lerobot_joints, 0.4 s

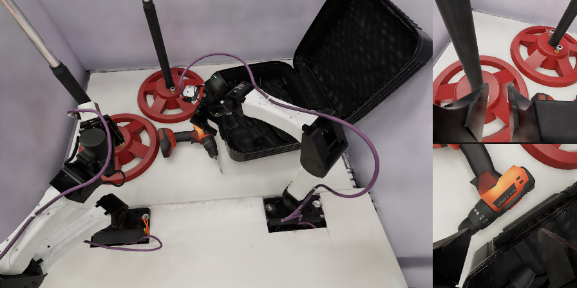R joints 41 92 77 -37 -7 -25, 300 -33 163, 37 48 -80, 90 -40 17, 89. L joints -39 29 36 -21 -50 -15, 237 281 263, 96 22 -16, 24 -97 8, 26. Camera -200 -33 870, 49 -2 -87, -7 -100 -2
{"right_j1.pos": 41.0, "right_j2.pos": 92.5, "right_j3.pos": 76.7, "right_j4.pos": -37.3, "right_j5.pos": -7.2, "right_j6.pos": -25.2, "right_grip.pos": 94, "left_j1.pos": -38.5, "left_j2.pos": 29.4, "left_j3.pos": 36.3, "left_j4.pos": -20.6, "left_j5.pos": -50.5, "left_j6.pos": -14.8, "left_grip.pos": 27}

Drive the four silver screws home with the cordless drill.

{"right_j1.pos": 45.6, "right_j2.pos": 126.8, "right_j3.pos": 112.8, "right_j4.pos": -59.5, "right_j5.pos": -12.6, "right_j6.pos": -41.5, "right_grip.pos": 95, "left_j1.pos": -18.6, "left_j2.pos": 31.0, "left_j3.pos": 56.0, "left_j4.pos": -37.6, "left_j5.pos": -4.3, "left_j6.pos": -0.3, "left_grip.pos": 27}
